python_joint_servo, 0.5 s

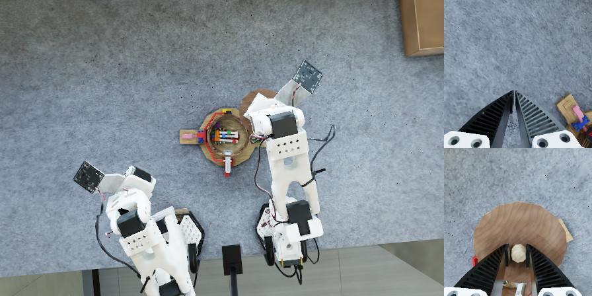R joints -7 2 -19 96 -134, 211 -92 123, 19 1 -98, -61 -78 -13, 11. L joints -19 -64 49 74 -56, 147 154 103, 48 14 -87, 69 -67 28, 0. Camera 156 -9 696, 1 1 -100, -10 -100 -1
right.servo_j([-0.128, 0.033, -0.334, 1.682, -2.332])
right.gripper.move(0.011)
left.servo_j([-0.337, -1.109, 0.858, 1.300, -0.978])
left.gripper.move(0.000)

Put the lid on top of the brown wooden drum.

right.servo_j([-0.493, 0.124, -0.272, 1.697, -2.314])
right.gripper.move(0.000)
